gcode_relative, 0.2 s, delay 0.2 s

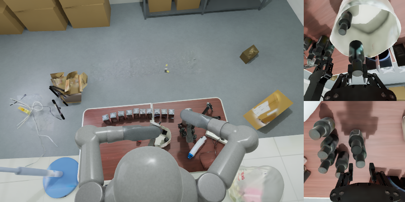R 407 -259 105, 1 0 -100, -5 100 0, 34. L 372 -97 189, 24 -27 -93, 53 84 -11, 20. Camera 51 -24 1369, 43 -1 -90, -7 -100 -2

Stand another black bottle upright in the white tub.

T1 G91 G1 X0.6 Y0.0 Z-4.4 A0.1 B0.3 C0.0 S27.9
T2 G91 G1 X-0.8 Y-1.8 Z-24.9 A0.0 B0.0 C0.0 S14.0
